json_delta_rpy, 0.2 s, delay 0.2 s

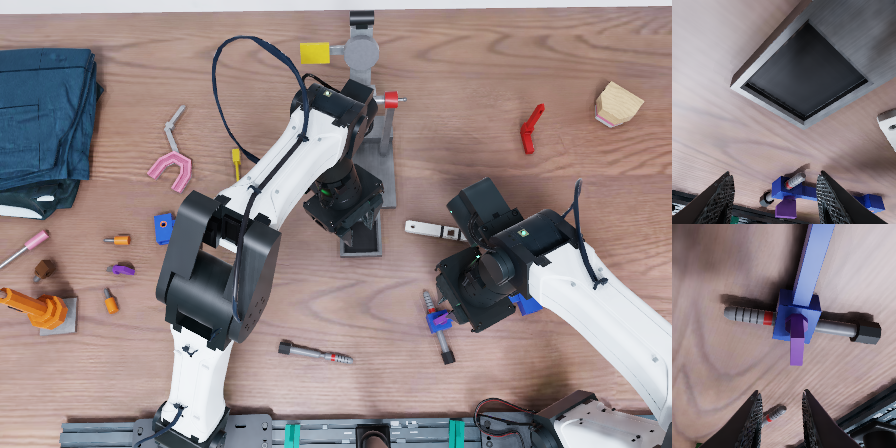R 179 -106 88, -10 26 -96, -89 -46 -3, 19. L 298 22 79, -32 -25 -91, 66 -75 -3, 39. Camera 22 55 891, 33 0 -94, -1 -100 0

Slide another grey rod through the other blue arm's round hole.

{"right": {"position": {"x": 0.3, "y": 0.6, "z": 1.6}, "rotation": {"roll": 0.1, "pitch": -0.2, "yaw": 0.0}}, "left": {"position": {"x": 10.1, "y": 53.0, "z": -5.1}, "rotation": {"roll": 4.4, "pitch": -2.9, "yaw": 12.2}, "grip": 0.35}}
